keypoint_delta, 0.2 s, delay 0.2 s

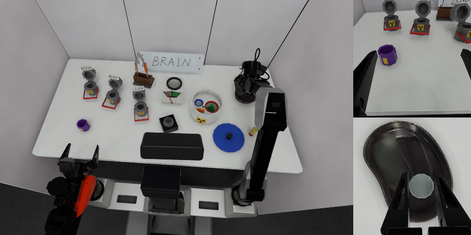R 403 807 624, 38 70 61, 84 1 -54, 27. L -355 762 263, 4 2 100, 100 4 -4, 103. Camera 899, 2 88 48, 100 -2 0

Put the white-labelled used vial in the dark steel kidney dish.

R501526500526503481480502509
